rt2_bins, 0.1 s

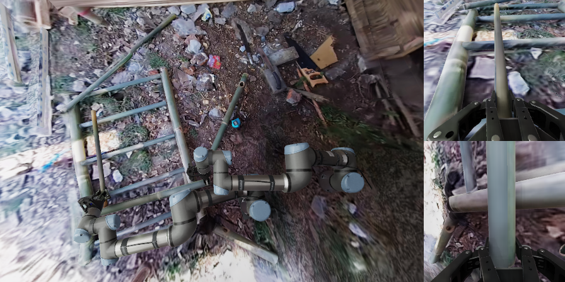R 221 536 120, -50 5 -86, 86 -1 -50, 48. L 352 1175 125, 68 2 -73, 0 -100 -4, 29. Camera 255 494 1256, 19 -5 -98, -26 -96 0

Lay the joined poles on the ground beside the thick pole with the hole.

0 131 126 131 128 128 128 233 131 126 131 128 128 128 255
